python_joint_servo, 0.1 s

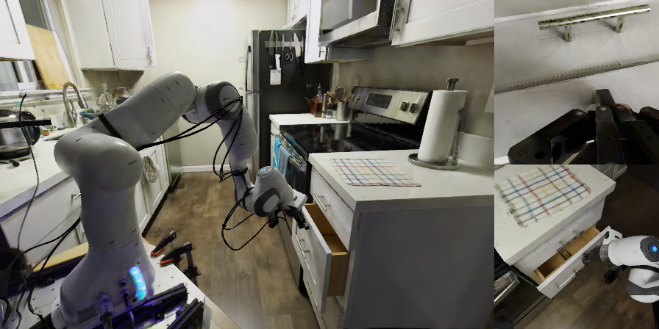R joints 5 60 -12 -110 14 201 37, 666 -145 -242, 50 -25 -83, 69 69 20, 0. Camera -127 -564 367, 68 65 -35, 69 -73 -2
arm.servo_j([0.094, 1.055, -0.217, -1.923, 0.247, 3.504, 0.648])
arm.gripper.move(0.000)

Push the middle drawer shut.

arm.servo_j([0.060, 1.131, -0.234, -1.780, 0.226, 3.497, 0.635])
